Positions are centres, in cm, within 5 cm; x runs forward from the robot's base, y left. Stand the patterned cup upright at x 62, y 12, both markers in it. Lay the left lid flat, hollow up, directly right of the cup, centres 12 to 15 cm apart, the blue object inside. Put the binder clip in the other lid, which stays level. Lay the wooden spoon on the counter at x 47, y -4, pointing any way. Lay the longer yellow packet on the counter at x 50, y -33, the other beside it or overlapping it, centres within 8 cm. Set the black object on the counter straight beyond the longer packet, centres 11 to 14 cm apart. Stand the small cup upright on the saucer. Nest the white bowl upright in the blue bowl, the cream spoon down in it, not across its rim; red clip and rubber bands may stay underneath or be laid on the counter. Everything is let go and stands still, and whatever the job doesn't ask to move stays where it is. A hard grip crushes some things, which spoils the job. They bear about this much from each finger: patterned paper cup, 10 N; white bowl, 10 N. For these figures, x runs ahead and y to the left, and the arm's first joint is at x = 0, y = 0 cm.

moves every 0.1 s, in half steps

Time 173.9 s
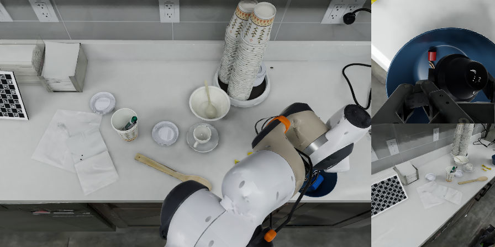C562 R602748344498600501566500575058e513645272

R456410512497460498490
R452444522497454498490
R452480529497450498490
R452500532497446498490
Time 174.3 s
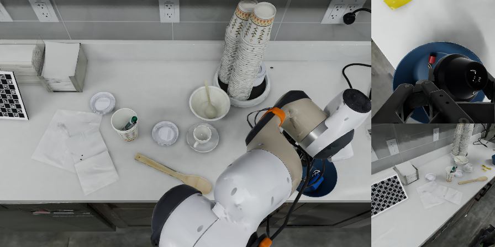C562 R596739348498600501548500588058e510641269

R452512535498444496490
R452518535498444496490
R450524541496444495490
R450530545498444493490
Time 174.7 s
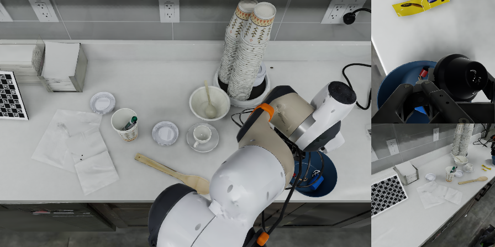C562 R588741354497600500522500598058e509642271

R448538551498444493490
R450540555500444493490
R453542557500444493490
R456542560502444491490
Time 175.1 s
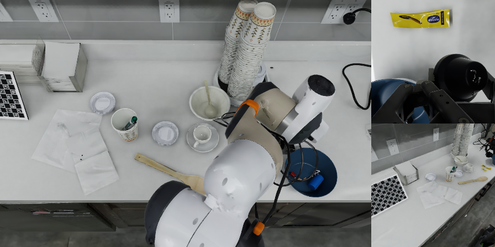C562 R578746361496600499494501600058e508643273

R458540561502444491490
R458540564503444492490
R458538564503444492490
R458538564503444492490
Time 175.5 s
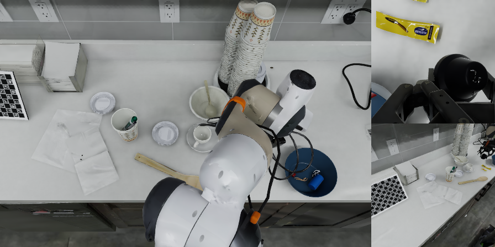C562 R570751369495600499467500595058e508646276

R461538563503444490490
R466538560503448490490
R479530546502460491490
R488532536503472492490
